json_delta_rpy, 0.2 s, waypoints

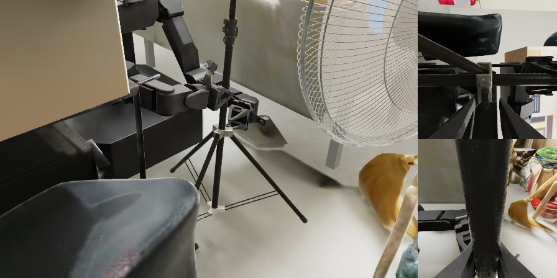R 621 -29 -190, 8 97 -24, 100 -8 3, 21. L 604 5 -323, 32 -94 13, -4 12 99, 30. Camera 1401 -813 394, -61 55 -56, 67 74 0

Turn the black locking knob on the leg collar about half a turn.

{"right": {"rotation": {"roll": 0.0, "pitch": 0.0, "yaw": 0.1}, "grip": 0.00}, "left": {"position": {"x": 1.3, "y": -7.5, "z": -2.6}, "rotation": {"roll": 0.4, "pitch": 0.2, "yaw": -0.1}}}
